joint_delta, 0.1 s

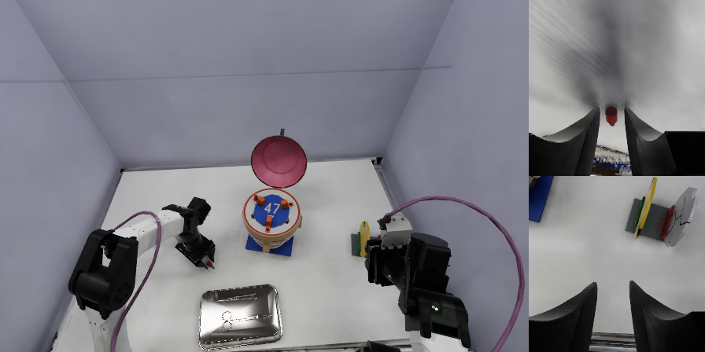R joints -16 41 51 -50 -15 -13, 216 -327 220, 76 5 -64, 7 -100 1, 34. L joints -21 117 78 -50 -1 -71, 324 145 12, 1 0 -100, 76 -65 1, 27. Camera -46 -53 878, 65 -1 -76, -4 -100 -2

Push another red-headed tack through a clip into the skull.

R500500500500500500501 L500500497499500500501
